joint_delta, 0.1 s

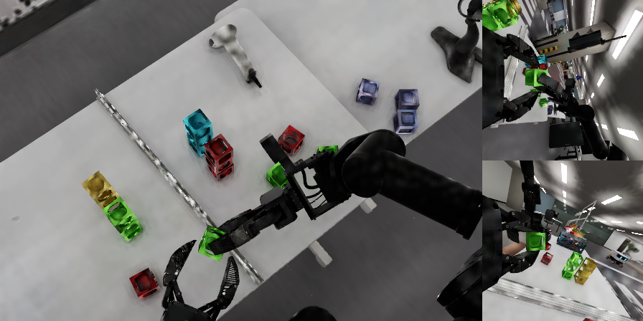R joints -2 -41 18 -95 -68 46 42, 353 -90 165, 20 95 -24, 41 -30 -86, 44. L joints -17 36 -71 -83 11 -33 7, 347 -75 165, 50 -87 -3, -85 -48 -24, 71. Camera 153 16 1167, 28 -23 -93, -64 -77 0

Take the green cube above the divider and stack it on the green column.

R500500500500500500500456 L491484500514503506495459
